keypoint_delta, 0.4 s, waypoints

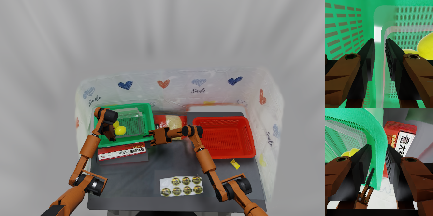R -72 1229 498, -62 77 18, 16 35 -93, 20. L -263 1269 520, 6 100 1, -15 0 99, 15. Camera 1330, 1 87 50, 100 -2 0

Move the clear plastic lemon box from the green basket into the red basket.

R497500497502504491499497509 L501490487499498507497501516
